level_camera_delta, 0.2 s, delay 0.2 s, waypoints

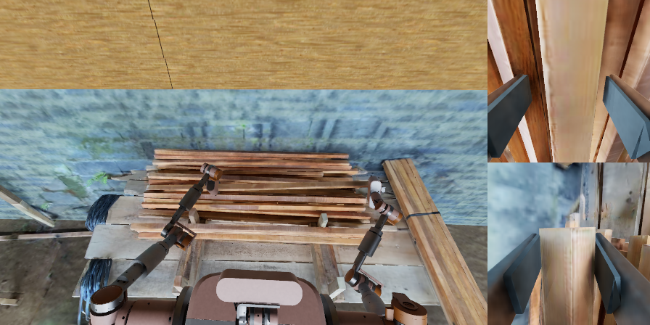R 694 1078 724, 34 54 77, 6 81 -59, 35. L -164 1165 764, 11 96 24, 4 -25 97, 54. Camera 1327, -1 77 63, 100 1 0

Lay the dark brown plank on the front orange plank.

R500500500499500500465 L500500502501499500446
